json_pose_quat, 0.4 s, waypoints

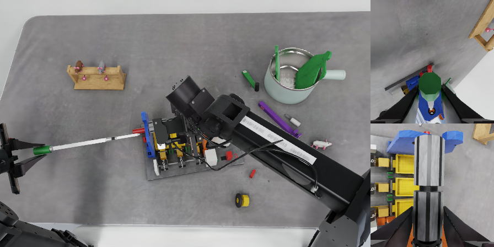R 308 41 194, 36 34 -87, 88 19 44, 30. L 246 407 142, 49 -59 -65, 85 16 50, 20. Camera -1 2 866, 41 4 -91, 2 -100 -3
{"right": {"position": [0.308, 0.041, 0.194], "rotation": [0.040, 0.583, 0.771, 0.253], "gripper": 0.030}, "left": {"position": [0.246, 0.407, 0.142], "rotation": [0.419, 0.648, 0.635, -0.034], "gripper": 0.020}}

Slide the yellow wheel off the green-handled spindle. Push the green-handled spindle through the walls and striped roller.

{"right": {"position": [0.312, 0.044, 0.189], "rotation": [0.047, 0.578, 0.770, 0.265], "gripper": 0.000}, "left": {"position": [0.246, 0.407, 0.141], "gripper": 0.000}}
